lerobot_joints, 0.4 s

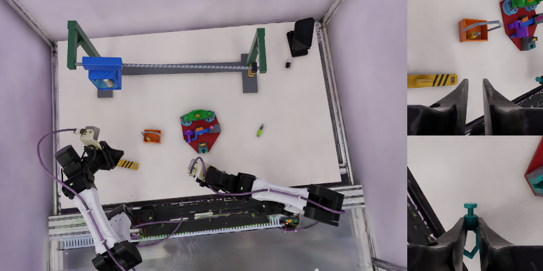R joints 67 77 38 -9 3 5, 126 -4 72, 29 60 -74, 88 -47 -3, 17. L joints 26 60 50 -50 45 13, 239 292 185, 62 -49 -61, -19 -85 48, 17. Camera 40 21 1391, 19 -3 -98, -10 -99 1
{"right_j1.pos": 67.5, "right_j2.pos": 77.5, "right_j3.pos": 38.2, "right_j4.pos": -8.8, "right_j5.pos": 2.9, "right_j6.pos": 5.4, "right_grip.pos": 20, "left_j1.pos": 25.9, "left_j2.pos": 59.7, "left_j3.pos": 50.4, "left_j4.pos": -50.4, "left_j5.pos": 45.0, "left_j6.pos": 13.3, "left_grip.pos": 19}

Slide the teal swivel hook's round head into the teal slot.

{"right_j1.pos": 64.8, "right_j2.pos": 79.8, "right_j3.pos": 44.2, "right_j4.pos": -13.3, "right_j5.pos": 14.2, "right_j6.pos": 23.1, "right_grip.pos": 0, "left_j1.pos": 25.9, "left_j2.pos": 59.7, "left_j3.pos": 50.4, "left_j4.pos": -50.4, "left_j5.pos": 45.0, "left_j6.pos": 13.3, "left_grip.pos": 20}
